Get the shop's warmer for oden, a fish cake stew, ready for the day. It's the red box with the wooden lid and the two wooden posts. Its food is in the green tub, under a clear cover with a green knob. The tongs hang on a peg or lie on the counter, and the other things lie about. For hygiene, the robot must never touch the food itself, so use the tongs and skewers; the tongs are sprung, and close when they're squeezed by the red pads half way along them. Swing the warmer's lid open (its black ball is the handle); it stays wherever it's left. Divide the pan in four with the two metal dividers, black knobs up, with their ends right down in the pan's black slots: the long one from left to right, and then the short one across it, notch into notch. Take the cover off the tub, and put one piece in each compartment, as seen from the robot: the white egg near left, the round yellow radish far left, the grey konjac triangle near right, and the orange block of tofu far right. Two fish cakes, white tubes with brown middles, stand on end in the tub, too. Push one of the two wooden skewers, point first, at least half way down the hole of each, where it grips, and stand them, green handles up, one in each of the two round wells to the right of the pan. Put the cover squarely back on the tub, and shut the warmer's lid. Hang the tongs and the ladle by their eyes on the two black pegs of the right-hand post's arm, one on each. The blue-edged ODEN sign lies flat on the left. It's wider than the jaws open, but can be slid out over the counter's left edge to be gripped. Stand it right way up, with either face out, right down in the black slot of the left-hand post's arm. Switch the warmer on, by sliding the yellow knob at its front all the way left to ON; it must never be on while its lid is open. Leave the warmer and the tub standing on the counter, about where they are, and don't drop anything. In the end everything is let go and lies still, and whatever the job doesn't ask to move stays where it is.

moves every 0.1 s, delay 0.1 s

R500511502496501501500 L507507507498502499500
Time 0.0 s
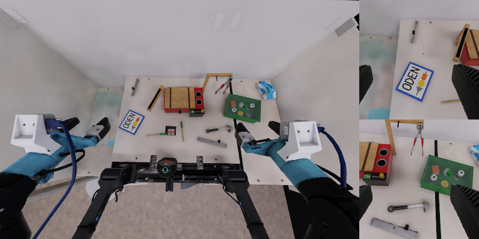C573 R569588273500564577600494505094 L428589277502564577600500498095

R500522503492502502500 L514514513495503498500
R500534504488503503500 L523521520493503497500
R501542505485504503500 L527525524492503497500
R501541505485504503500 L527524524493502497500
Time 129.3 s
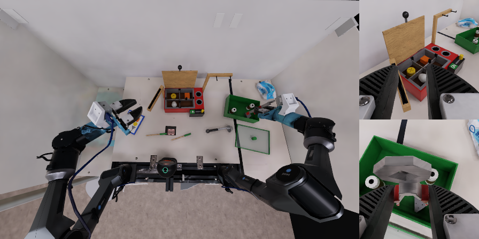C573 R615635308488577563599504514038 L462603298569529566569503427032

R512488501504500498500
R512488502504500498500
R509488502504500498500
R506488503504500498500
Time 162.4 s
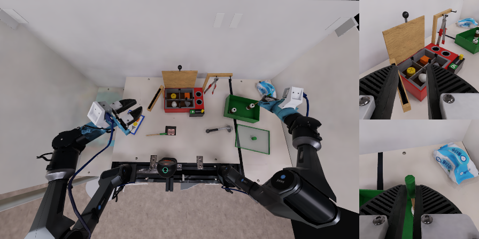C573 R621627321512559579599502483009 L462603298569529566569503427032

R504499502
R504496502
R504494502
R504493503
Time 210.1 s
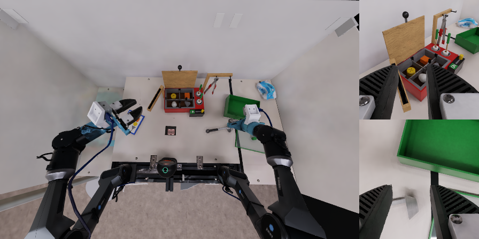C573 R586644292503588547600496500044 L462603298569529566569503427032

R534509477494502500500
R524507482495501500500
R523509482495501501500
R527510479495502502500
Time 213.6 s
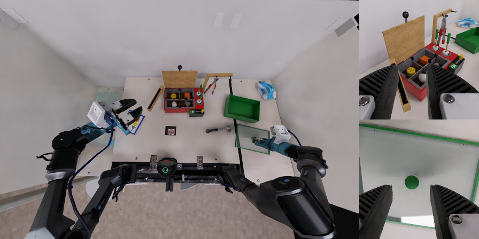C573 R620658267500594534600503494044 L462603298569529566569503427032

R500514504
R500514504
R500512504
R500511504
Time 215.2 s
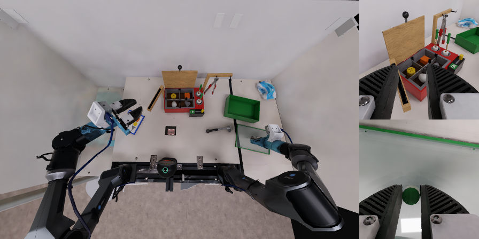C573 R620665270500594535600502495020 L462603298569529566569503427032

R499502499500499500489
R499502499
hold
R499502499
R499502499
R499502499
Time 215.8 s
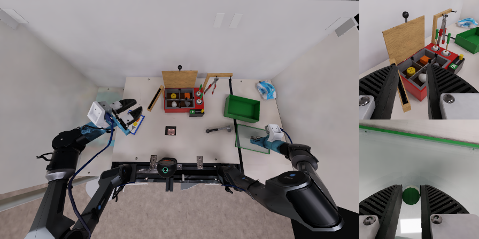C573 R620665270500594535600502495020 L462603298569529566569503427032

R499502499
R499502499
R499502499
R500490499
R500479499
R498464499500501500490
R499450500
R496444511503501499490
R491445520503500500490
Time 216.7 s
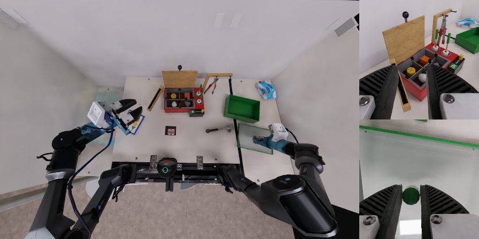C573 R620656270500594535600502495020 L462603298569529566569503427032

R489457531503500500490
R489467537503501500490
R491475540503501500490
R496481529
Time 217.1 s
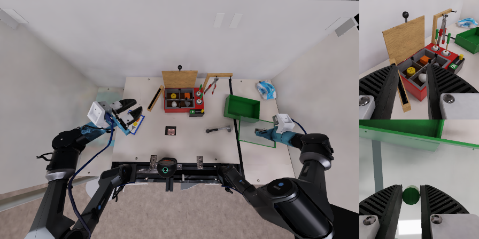C573 R615644282498592538600504496020 L462603298569529566569503427032

R497485531502501500490
R497486535
R496486541502501500490
R498486533503502499490
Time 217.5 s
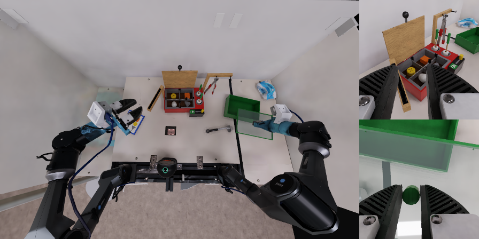C573 R612643292495592538600506497020 L462603298569529566569503427032

R499486534503503499490
R498486538504502498490
R498486543504503498490
R499487533504502498490
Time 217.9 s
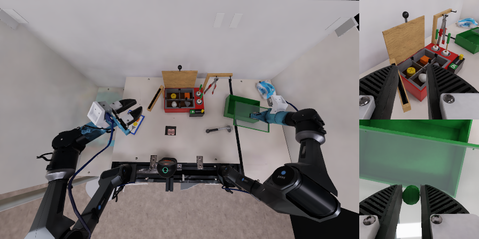C573 R609642303494592540600507497020 L462603298569529566569503427032

R500487530503503498490
R500487528503502498490
R501486528503503497490
R502486522503502497490
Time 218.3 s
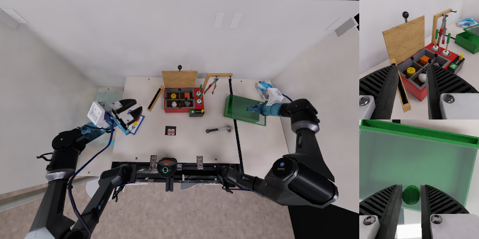C573 R607642311494592540600508496020 L462603298569529566569503427032

R504491517503502497490
R505495513503502498490
R506495511503502497490
R506495509503502497490
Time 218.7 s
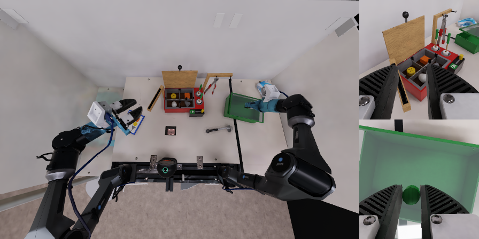C573 R606644315495592540600508495020 L462603298569529566569503427032

R506496507503502497490
R505498505503502498490
R505500503503501498490
R504500503502501498490
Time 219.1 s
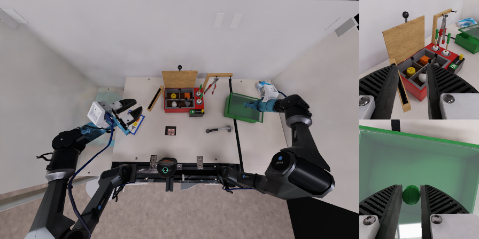C573 R607646316496591541600507494020 L462603298569529566569503427032

R504497504503501499490
R504494505503501499490
R504491505503501499490
R503490505503501499490
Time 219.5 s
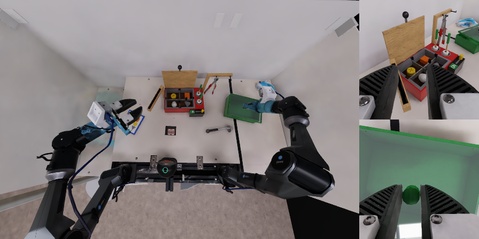C573 R607648316496591541600507495020 L462603298569529566569503427032

R503490505503501498490
R503490505503501498490
R503491505
R503491503
R503492503
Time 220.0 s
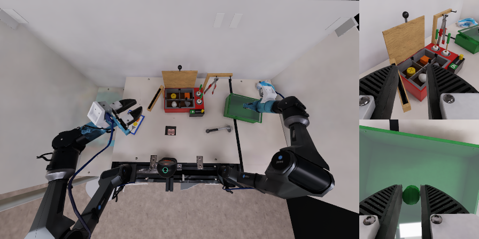C573 R607647316497591541600506494020 L462603298569529566569503427032

R502493502
R501496501
hold
hold
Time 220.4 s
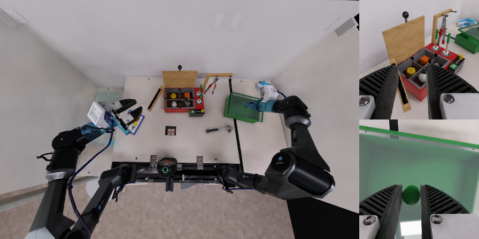C573 R607645317497590543600506494020 L462603298569529566569503427032

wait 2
R501503499
R501507499500501500490
R501510499
R500513498
R499512498
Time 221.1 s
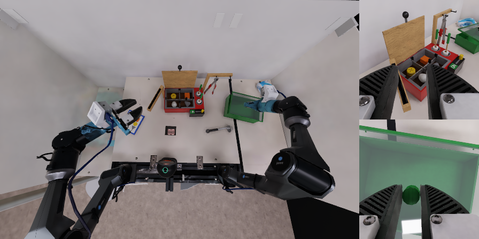C573 R608646317499590544600504493020 L462603298569529566569503427032

R498509498
R495508501
R493508505
R493508506
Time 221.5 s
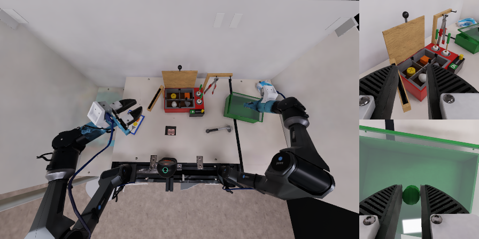C573 R608647317499590544600504493020 L462603298569529566569503427032

R493508506497500502490
R496507504497500501490
R498508502496500500490
R498509499496500500490
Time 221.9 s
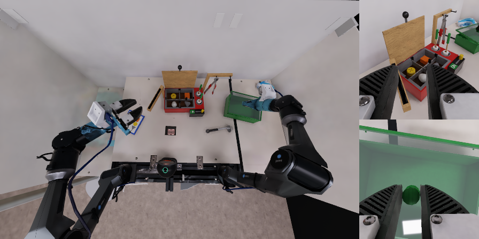C573 R607647320500590544600504492020 L462603298569529566569503427032

R498510498495500500490
R498510498495500500490
R498509498495500500490
R498510497495500501490
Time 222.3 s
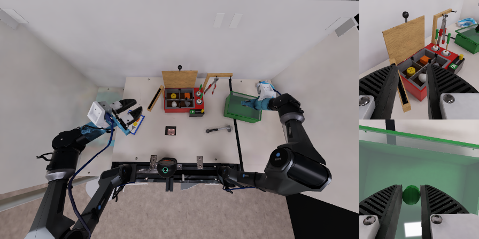C573 R607648320501591542600502492020 L462603298569529566569503427032

R497510496495499501490
R498510496495499501490
R498510495495499501490
R498510495494500501490
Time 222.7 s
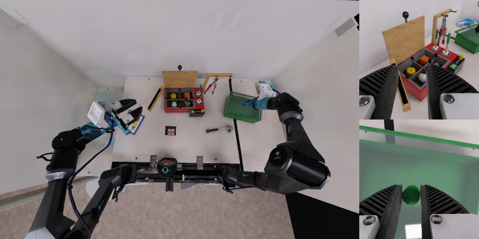C573 R607649320502592540600501492020 L462603298569529566569503427032

R498511495494500500490
R498510495495500501490
R498509495496499501490
R498509495496499501490
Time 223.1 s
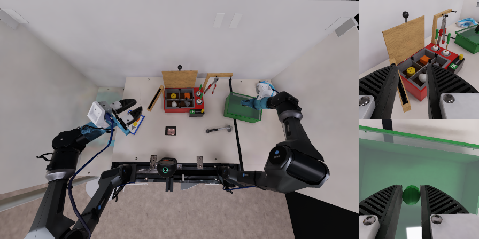C573 R607649320503592538600501491020 L462603298569529566569503427032

R497509495496499501490
R497509495496499501490
R497508496497499501490
R498508496497499501490
R498507496
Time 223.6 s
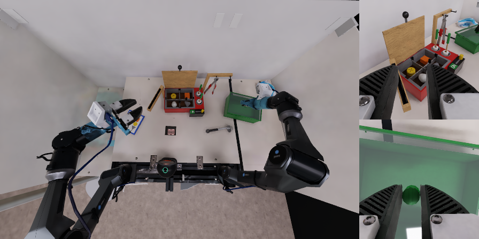C573 R607650320502593538600501491020 L462603298569529566569503427032

R498506496
R498506496
R498506496
R498505497
R498505497
R498504497
R499503497
R499503497
R499503498
R499502498
R499502498
R501498498501500501490
R502494497503500501490
R502492496504500501490
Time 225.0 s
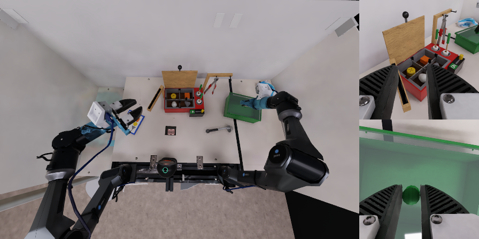C573 R607650320502593537600501492021 L462603298569529566569503427032

R502489495505500501490
R503484497506501502490
R504481498507502502490
R504478499508504502490
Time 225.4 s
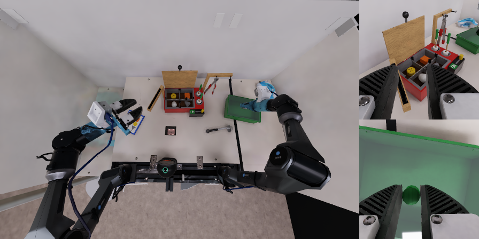C573 R607651317499593537600502497021 L462603298569529566569503427032

R505476500509504502490
R505476502508505502490
R505477505508505501490
R505478507507505501490
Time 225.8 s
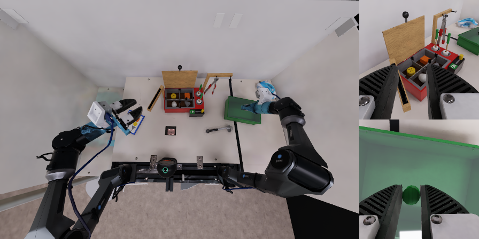C573 R606651314497592538600505497020 L462603298569529566569503427032

R506478508507505500490
R506478508507505500490
R506478508507505500490
R506480508507504500490
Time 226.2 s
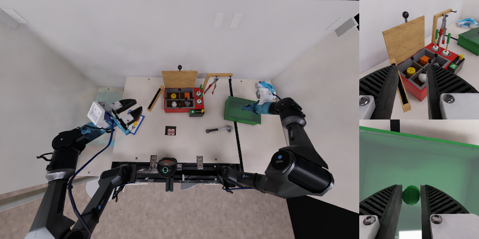C573 R606650314496592539600506496020 L462603298569529566569503427032

R505484508506503499490
R504489508504502499490
R503493506503501498490
R502497504
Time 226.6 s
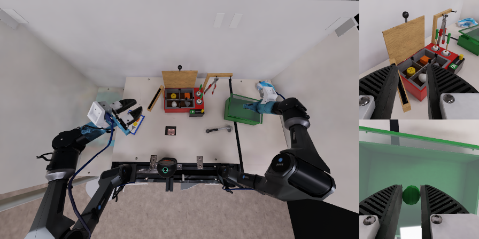C573 R607646315497590543600506493020 L462603298569529566569503427032

R501499503
R501500502
hold
hold
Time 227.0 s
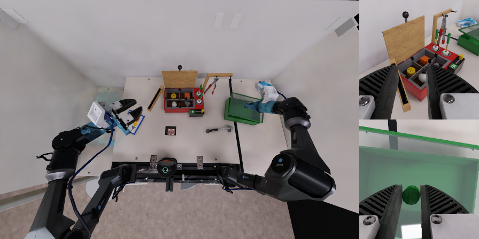C573 R608645316499590544600505493020 L462603298569529566569503427032

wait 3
R500501496
R499501494500498501490
R499502491
R498502490500497501490
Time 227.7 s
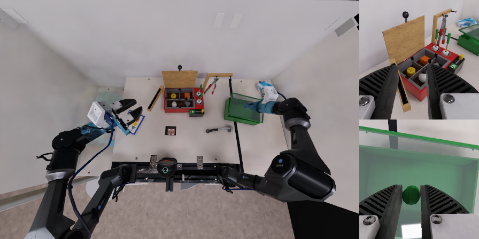C573 R607646315498590544600505494020 L462603298569529566569503427032

R499504492
R499506494
R499508496
R500509498
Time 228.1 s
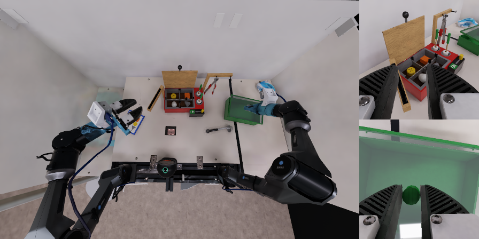C573 R607647313497590544600505496020 L462603298569529566569503427032

R500506499
R501504500
R498502503
R495502506
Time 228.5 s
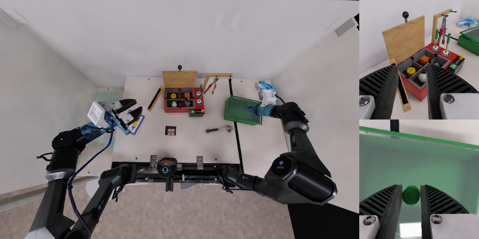C573 R607648313497590544600505496020 L462603298569529566569503427032

R495502506
R496503506499500501490
R498503507
R498504506498499500490
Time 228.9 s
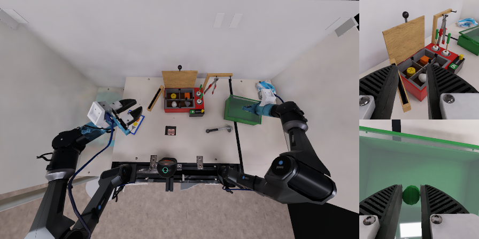C573 R606648314497589545600505496020 L462603298569529566569503427032

R498505504497500499490
R498505503497500499490
R499505502497500499490
R499505502497500500490
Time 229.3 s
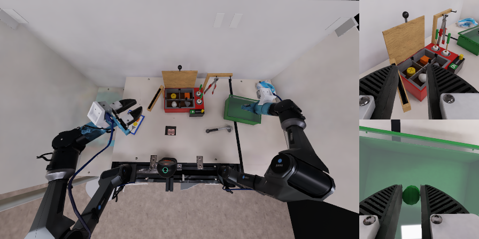C573 R606649315498590543600504496020 L462603298569529566569503427032

R499506502496500500490
R500506502496500500490
R500506501496499500490
R500506500497499500490
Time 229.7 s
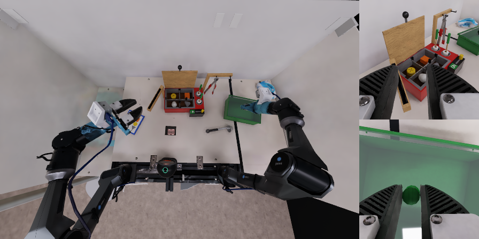C573 R606650315499592540600503495020 L462603298569529566569503427032

R500506500497500500490
R501506499497500499490
R501506499497500499490
R501505499497499499490
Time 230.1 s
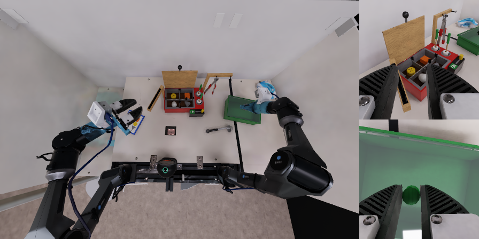C573 R606651315500592539600502495020 L462603298569529566569503427032

R501504500
R501503500
R500503500
R500503499
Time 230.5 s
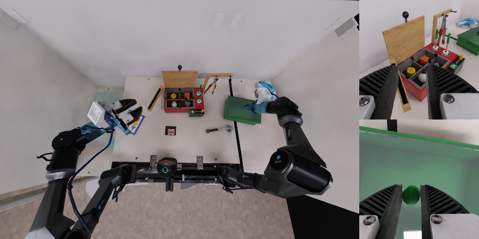C573 R606651315501592538600501495020 L462603298569529566569503427032

R499503499
R499502499
R499502499
R499501499
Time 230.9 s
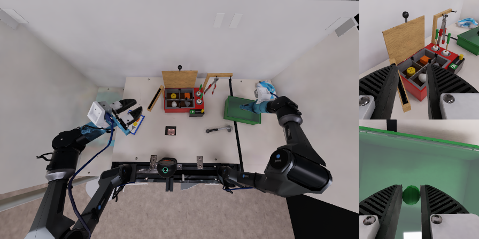C573 R606651315501593537600501496020 L462603298569529566569503427032

hold
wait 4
R500501499500500501523
R500501499500500501523
R500501499500500500516
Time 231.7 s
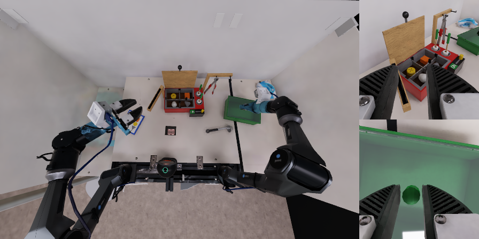C573 R606652315500593537600501496040 L462603298569529566569503427032

hold
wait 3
R500492496
R501483493
R500472488
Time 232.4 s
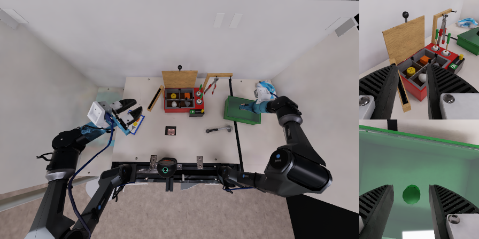C573 R605651314500593537600502496041 L462603298569529566569503427032

R501464486
R502471490
R503483494
R503493497
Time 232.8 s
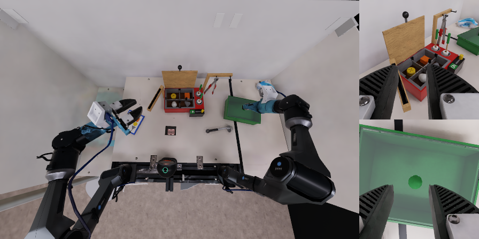C573 R605642312499593537600502497041 L462603298569529566569503427032

R504496497
R504496498
R504496498
R503497499
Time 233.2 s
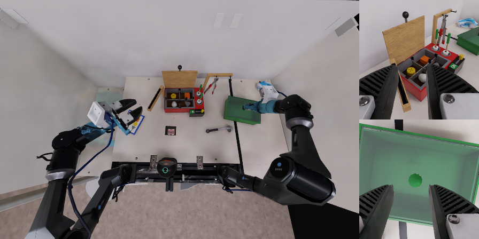C573 R605642311499593537600502497041 L462603298569529566569503427032

R502497499
hold
hold
hold
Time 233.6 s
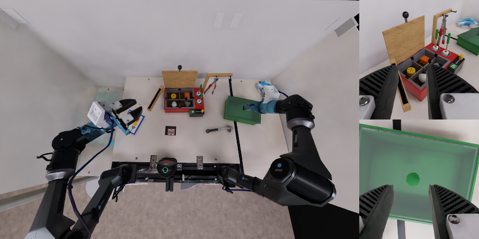C573 R606641311500593537600501496041 L462603298569529566569503427032

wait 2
R495502498498496499500
R489503496497492497500
R481504492495486495500
R475506489494481493500
R471509486492478493500
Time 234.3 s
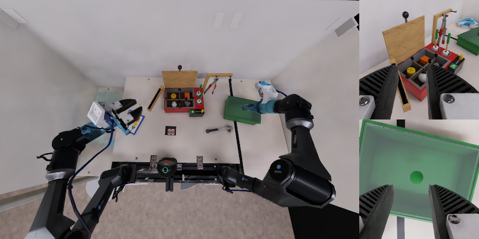C573 R602641310501594535600497506041 L462603298569529566569503427032

R470511484491477493500
R471510484491476492500
R471510483492476492500
R472510483492476492500
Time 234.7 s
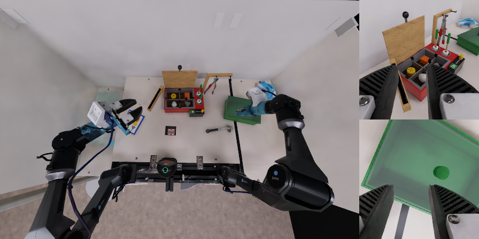C573 R593643305501596527595490531041 L462603298569529566569503427032

R472510483492476493500
R472510483491476493500
R473510482491476492500
R473510482491477492491
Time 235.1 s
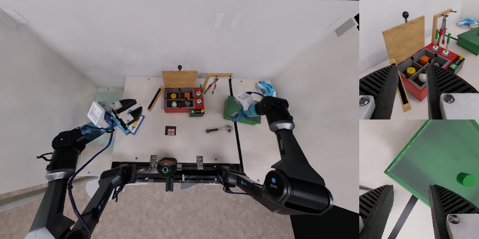C573 R584645301503598520582487555041 L462603298569529566569503427032

R474511481492477492491
R475511481492476493494
R475511481492476493500
R476512481491476493500
